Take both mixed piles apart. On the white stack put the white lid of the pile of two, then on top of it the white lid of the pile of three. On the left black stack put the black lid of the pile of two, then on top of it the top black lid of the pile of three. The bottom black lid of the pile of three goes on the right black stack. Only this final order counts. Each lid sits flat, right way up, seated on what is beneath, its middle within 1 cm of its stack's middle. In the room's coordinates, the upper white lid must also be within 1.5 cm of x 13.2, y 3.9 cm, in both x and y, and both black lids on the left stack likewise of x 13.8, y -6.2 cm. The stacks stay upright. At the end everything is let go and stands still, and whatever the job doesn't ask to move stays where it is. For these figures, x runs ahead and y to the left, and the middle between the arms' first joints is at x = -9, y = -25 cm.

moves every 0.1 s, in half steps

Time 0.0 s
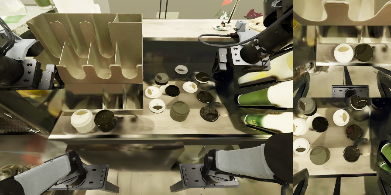C549 R573565343502589545600499499098 L427564320499589546600500503098

R488502497503494499500 L501482503506500500500
R478506495505488498500 L502466505512500498500
R452524502507470499500 L504426512526502500500
R429534510508456501500 L508392518539504501500
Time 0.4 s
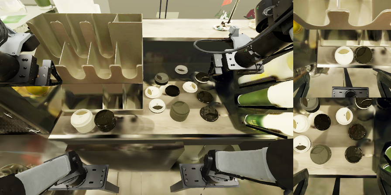C549 R569569343499589545600498506098 L426558321498586551600501504098

R410556515506444502500 L513370521546504499500
R401570520502438501500 L516366519546506497500
R397586520497436501500 L517382518542506498500
R396594522496436500500 L517398516538506498500
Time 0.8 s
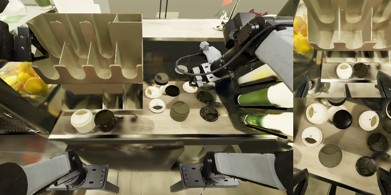C549 R554583347485590542593498537098 L427538324497571570600502503098

R395600524496436500500 L515422511529506497500
R394600522496436500500 L511438509523504496500
R391600518496434498500 L509460506515504495500
R389602517498434499500 L507474503510504496500
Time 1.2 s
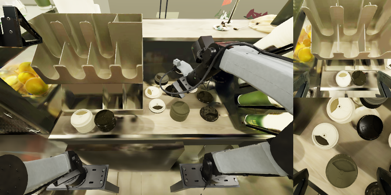C549 R536601351473591532575499566098 L428530325498565576600501502098

R398606517498444499500 L508482501508502497500
R410606515497452501500 L509484499507504499500
R435596512497470501500 L507486499506502500500
R452586511497484501500 L507486499506502500500
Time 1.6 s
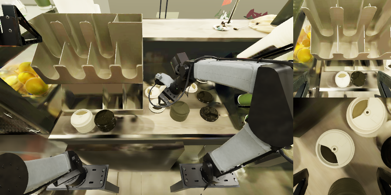C549 R523619354468591525559499581098 L428530325499564576600500502098

R471564508498496499500 L507486499
R483548506 L504488500
R492526503 L504488502
R497512503 L504488502
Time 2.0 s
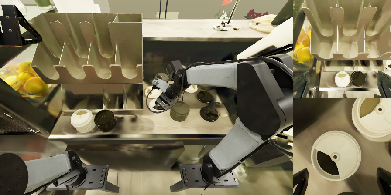C549 R521627355468592523557499582098 L428530325499564576600500502098

R497504503 L504488502
R496502505 L504488502
R496502505 L504488502
R496502505 L504488500
R496502505 L504488500
R496502505 L504488502
R497502503 L504488502
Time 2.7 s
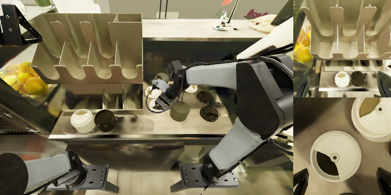C549 R520627355468592523557499582098 L428530325499564576600499502098

L502488501
L503488499
L503488499
L503488499
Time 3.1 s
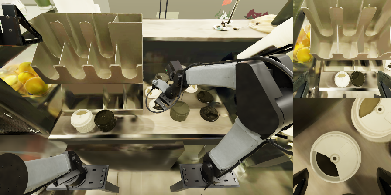C549 R520627355468592524558499582098 L428530325499564576600499502098

R489508500501502498500 L502488501
R481516499 L504488502
R478528495498504499500 L504488500
R481538492496506498500 L503488499
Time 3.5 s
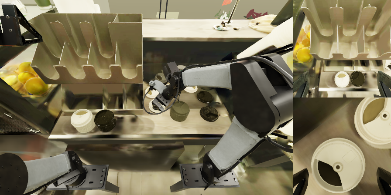C549 R516629356468591525558498582098 L428530325499564576600499502098

R487536495496506498500 L502488501
R493532495496506498500 L502488501
R499518497 L502488501
R502510496 L503488499
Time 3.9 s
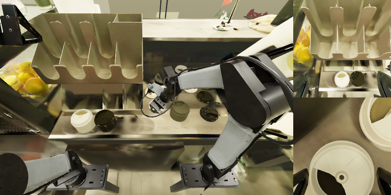C549 R515634356469592525560498580098 L428530325499564576600499502098

R503504497 L503488499
R503502497 L502488501
R503502497 L502488501
R503502497 L502488501
R503504497 L503488499
R503502497 L503488499
L502488501
L502488501
L502488501
L504488500
L504488500
L503488499
R500500500500500500484 L502488501
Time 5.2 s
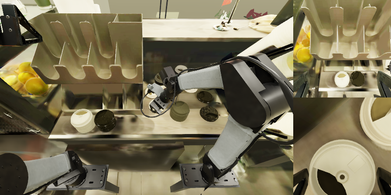C549 R515634355469592525560498580095 L428530325499564576600499502098

R500500500500500500484 L502488501
R500500500500500500492 L502488501
R500500500500500500492 L503488499
R500500500500500500492 L504488500
R500460504506500502490 L504488500
R500420511511500505490 L502488501
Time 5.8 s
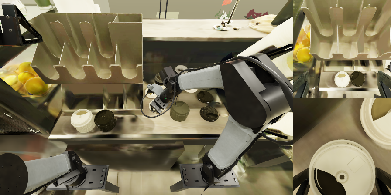C549 R516634354470593523560499580091 L428530325499564576600499502098

R504412469509500504490 L502488501
R503410441509500504490 L502488501
R493424402507500503490 L503488499
R482448374 L503488499
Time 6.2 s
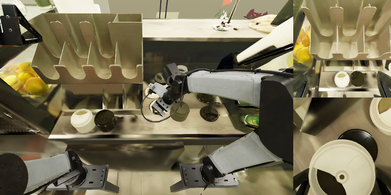C549 R515622341469592524558498581091 L428530325499564576600499502098

R442442392504502506490 L502488501
R410428420507504509490 L502488501
R378442450503504508490 L502488501
R358450472500504504490 L503488499
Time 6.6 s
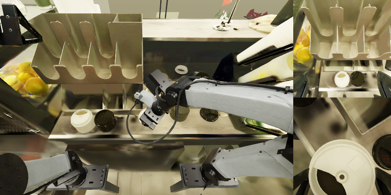C549 R499615325466592522553499585091 L428530325499564576600499502098

R343454494501504503490 L503488499
R341460504501504503490 L503488499
R339454514502502505490 L502488501
R337450518504500506490 L504488502
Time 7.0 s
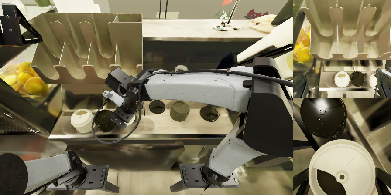C549 R472612324467592520550499587091 L428530325499564576600499502098

R346454517504498506490 L504488500
R357456513506496507490 L503488499
R381462512504496506490 L502488501
R399464510504498506490 L502488501
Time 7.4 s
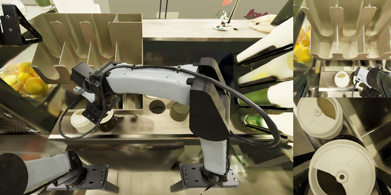C549 R450608325466592518546499589091 L428530325499564576600499502098

R425470510504498506490 L502488501
R441474508504498506490 L503488499
R471494503504500502490 L503488499
R487510501503500499490 L502488501
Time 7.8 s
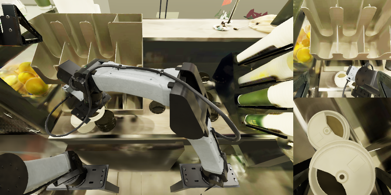C549 R443607326466592518546499589091 L428530325499564576600499502098

R496510500 L502488501
R496508500 L502488501
R497508501 L503488499
R497508501 L503488499
R497508501 L503488499
R497508501 L502488501
R497508501 L502488501
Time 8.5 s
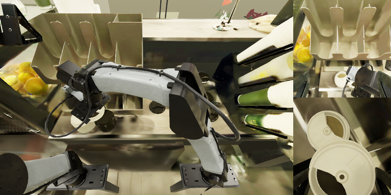C549 R443607326466592519546499589091 L428530325499564577600499502098

R497508501 L502490501
R498508499 L502490501
R498504499 L502490501
L502490501
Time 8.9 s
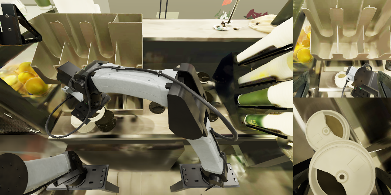C549 R442608326466592519546498589091 L428530325499564577600500502098

L504490500
L504492500
L503492499
L502492501
L501492503
L502492501
L503492499
R478482502500500504490 L503492499
R455466503501500507490 L502492501
R424472506501500507490 L502492501
R405484506501502507490 L502492501
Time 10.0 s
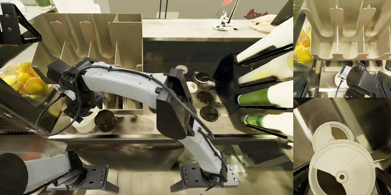C549 R434606326466592519545498589091 L428530325499564577600500502098

R412516509503502508490 L502492501
R426540511503502510490 L502492501
R466528510501502507490 L502492501
R486502507503502508490 L502492501
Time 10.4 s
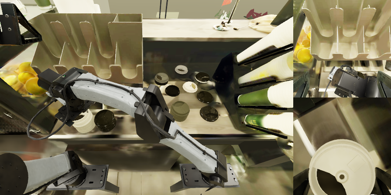C549 R424615327464591519545499589091 L428530325499564577600500502098

R501510503500502500490 L502492501
R509530499497502492490 L502492501
R504512502 L502492501
R504510502 L502492501
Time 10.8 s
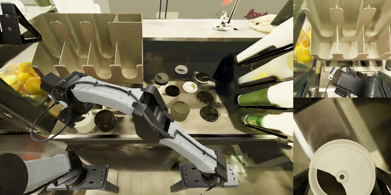C549 R424619327466592519545498589091 L428530325499564577600500502098

L502492501
R501494503 L503492499
R501492503 L503492499
R501492503 L504494502
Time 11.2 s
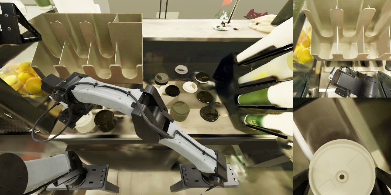C549 R424620327467593518545498589091 L428529325499563577600500502098

R501492503 L504494502
R501492503 L502496501
R501492503 L502496501
R501492503 L502496501
R501492503
R501492503 L502496501
R501494503 L502496501
R501494503 L502496501
R501492503 L502496501
R501492503
R499494502
R499492502501500503514
R501492503501500503509
R501494503501500503506
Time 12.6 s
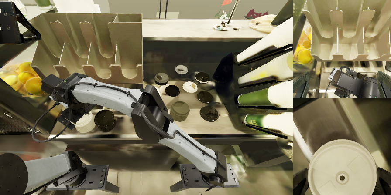C549 R424620327467593519545498589098 L428529325499563578600500502098

R502492501
R502486501
R501482503
R505426498504500510500
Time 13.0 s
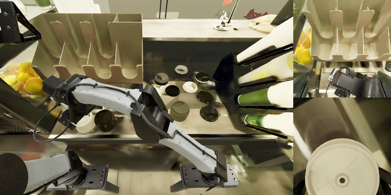C549 R424621327467593518545498589098 L428529325499563578600500501098

R507368492508500518500
R542366491507502516500
R568372493508500516500
R616404487504500512500
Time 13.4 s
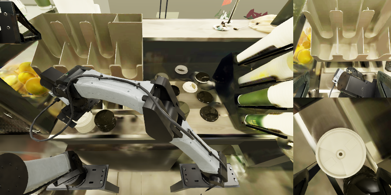C549 R432610324465592520546499589098 L428529325499563578600500501098

R644444481501500509500
R666472486
R672478492498500504500
R668478491500500504500
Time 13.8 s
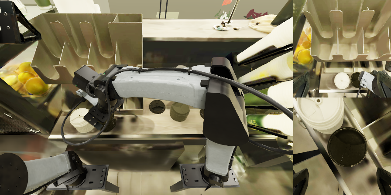C549 R459608322466592521549498587098 L428529325499563578600500501098

R662478490501498507500
R665486492500498504500
R668494495499496502500
R663498513499496502500
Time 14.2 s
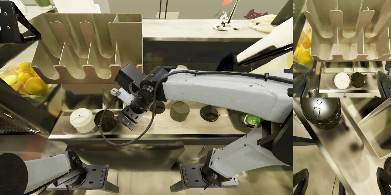C549 R488607322468592522553498585098 L428529325499563578600500501098

R656502525501494503500
R636514558501494503500
R619526579501490503500
R592518609505488504500
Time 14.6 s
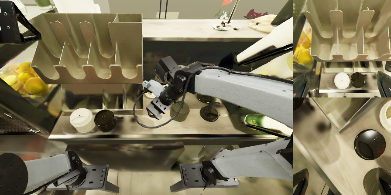C549 R513610335470592524559498581098 L428529325499563578600500501098

R569506627510484508500
R538514619510484508500
R519518607513486510500
R495552554504490506500
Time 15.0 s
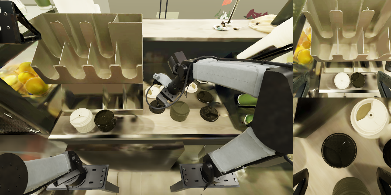C549 R521617354469591526558497581098 L428529325499563578600500501098

R485576515497494501500
R479568494494498500500
R482558482492498499500
R487530488
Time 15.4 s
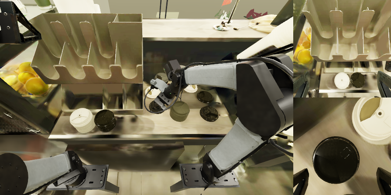C549 R519627355469592525557497582098 L428529325499563578600500501098

R497512492
R500506494
R500506494
R499506493
R499506493
R499506493
R499506493
R499506493
R499506493
R499504493
